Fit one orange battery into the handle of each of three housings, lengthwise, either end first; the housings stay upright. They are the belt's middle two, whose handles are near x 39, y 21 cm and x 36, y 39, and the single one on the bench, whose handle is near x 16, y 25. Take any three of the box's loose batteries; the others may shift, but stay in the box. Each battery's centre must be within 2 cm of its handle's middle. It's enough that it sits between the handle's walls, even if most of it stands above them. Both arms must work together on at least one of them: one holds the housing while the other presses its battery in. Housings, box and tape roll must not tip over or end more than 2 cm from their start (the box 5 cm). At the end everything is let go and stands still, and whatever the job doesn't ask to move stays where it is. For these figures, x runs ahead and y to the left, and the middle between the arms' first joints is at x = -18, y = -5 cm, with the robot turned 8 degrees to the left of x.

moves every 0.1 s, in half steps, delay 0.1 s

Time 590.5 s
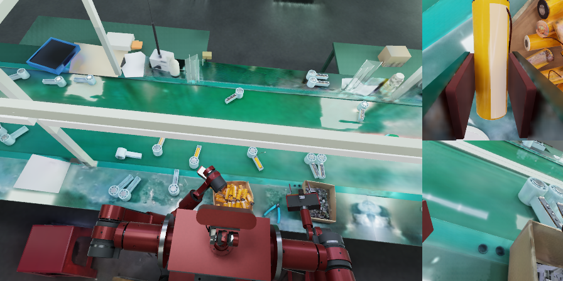C562 R632826356511536593595468501092e635808210 L511827357510599513581500441021e466808306

L436510521502468498490e423522548
L432508519502468500490e419518551
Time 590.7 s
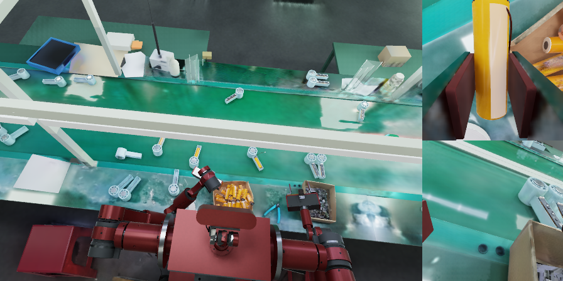C562 R632826356511536593595468501092e635808210 L505828359509598515588499452021e458810311

L434504519502468500490e421510551
L433502517502470502490e423506548
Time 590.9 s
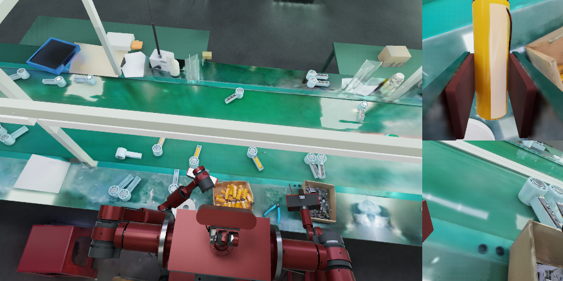C562 R632826356511536593595468501092e635808210 L498828361508598517593499464021e449812316

L435500515502474502490e428500546
L439498514502476502490e432498541
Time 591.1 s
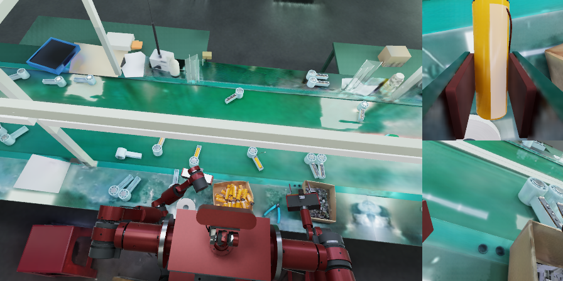C562 R632826356511536593595468501092e635808210 L491829362506598518597499475021e441812321

L447498512502478502490e441496534
L457498509500482502490e453494527
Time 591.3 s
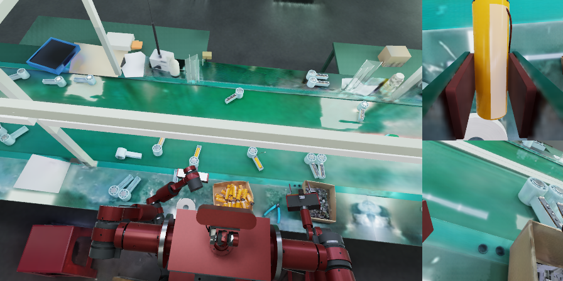C562 R632826356511536593595468501092e635808210 L485828364504598519599499484021e435812325

L466498506500488500490e464494520
L480498504502494500490e477498510
